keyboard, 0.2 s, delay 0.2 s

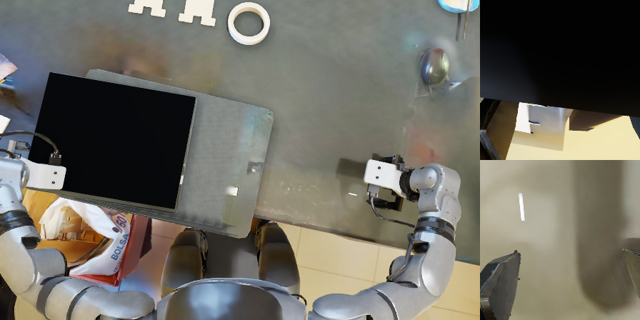R 337 854 64, -30 95 6, 25 2 97, 79. L -443 844 97, -37 90 21, -21 14 -97, 80. Camera 868, 4 99 13, 100 -4 0

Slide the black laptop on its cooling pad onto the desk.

L> d19 r1 w1 k1 l2
